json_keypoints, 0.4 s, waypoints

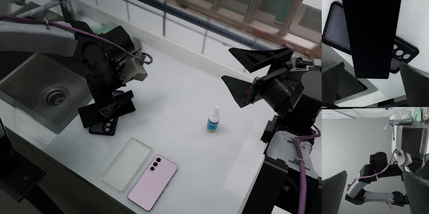R 423 -114 264, 48 88 0, -1 0 -100, 87. L 284 187 57, 16 -8 -98, -55 -84 -2, 86. Camera -59 -235 769, 48 31 -82, 55 -84 0
{"right": {"points": [365.7, -219.2, 264.4, 423.8, -114.0, 317.4, 422.8, -113.9, 210.5]}, "left": {"points": [264.4, 197.0, 175.1, 254.7, 142.6, 56.1, 312.7, 231.3, 58.0]}}

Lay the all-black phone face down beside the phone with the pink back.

{"right": {"points": [365.7, -219.2, 264.3, 423.8, -114.1, 317.4, 422.8, -113.9, 210.6]}, "left": {"points": [272.2, 194.9, 142.0, 252.0, 144.5, 22.4, 311.9, 233.2, 22.8]}}
